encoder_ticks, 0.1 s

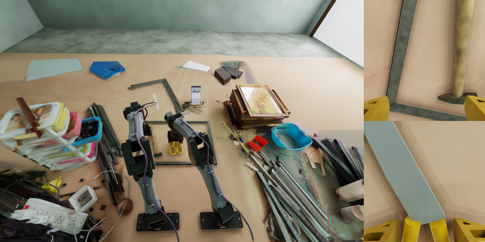R joints 26 145 127 -71 2 29, 442 69 14, 3 -1 -100, -4 -100 1, 39. L joints 15 119 108 -73 -1 1, 408 263 127, 10 4 -99, 25 -97 -1, 57. Camera -81 62 850, 65 -4 -76, -3 -100 3
2349,3696,3492,1245,2067,2378,39,2219,3398,3275,1215,2040,2055,57

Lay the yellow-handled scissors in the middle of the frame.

2346,3693,3493,1250,2066,2374,0,2219,3398,3275,1215,2040,2055,58
